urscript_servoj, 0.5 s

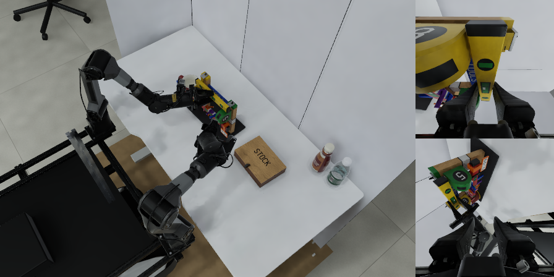R joints 17 71 -51 53 53 43, 248 -102 200, 28 74 -61, -69 -28 -66, 39. L joints -48 96 -45 -28 -52 -71, 372 22 193, 90 -44 -1, 1 1 100, 28. Camera -151 -672 1291, 31 42 -85, 81 -59 0
servoj([0.2964, 1.2428, -0.8837, 0.9336, 0.9202, 0.7473]) # right
rq_move(156) # right
servoj([-0.8377, 1.6838, -0.7837, -0.4865, -0.9040, -1.2478]) # left
rq_move(183) # left

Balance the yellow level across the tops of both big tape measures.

rq_move(155) # right
servoj([-0.8377, 1.6887, -0.7801, -0.4865, -0.9106, -1.2518]) # left
rq_move(255) # left
